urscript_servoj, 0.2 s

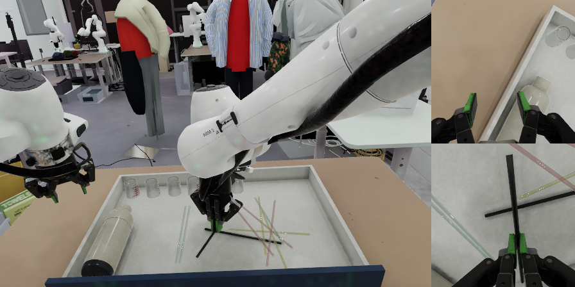R joints 36 14 6 -114 1 127 70, 442 -13 61, -4 3 -100, -47 -88 -1, 4. L joints -50 -29 34 -147 47 131 -76, 469 341 158, 37 20 -91, 49 -87 0, 55. Camera -97 -48 556, 89 4 -45, 1 -100 -7
servoj([0.6277, 0.2478, 0.0995, -1.9889, 0.0249, 2.2191, 1.2221]) # right
rq_move(244) # right
servoj([-0.8729, -0.5001, 0.6018, -2.5640, 0.8180, 2.2881, -1.3187]) # left
rq_move(84) # left

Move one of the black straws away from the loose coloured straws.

servoj([0.6127, 0.2816, 0.1191, -1.9427, 0.0254, 2.1856, 1.0599]) # right
rq_move(253) # right
